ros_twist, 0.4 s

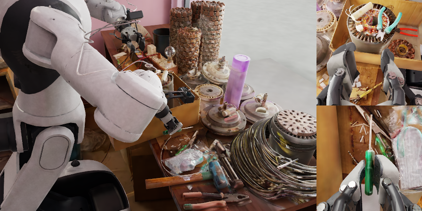R 349 -239 92, 51 3 -86, 0 -100 -4, 13. L 359 155 261, 13 -91 -40, -99 -14 0, 36. Camera -19 -911 720, 33 75 -57, 91 -41 -1

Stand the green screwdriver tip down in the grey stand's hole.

right_twist: {linear: {x: 0.011, y: 0.042, z: 0.170}, angular: {x: 0.33, y: 0.40, z: -0.42}}
right_gripper: {position: 0.000}
left_twist: {linear: {x: 0.000, y: 0.000, z: 0.000}, angular: {x: 0.00, y: 0.00, z: 0.00}}
left_gripper: {position: 0.037}
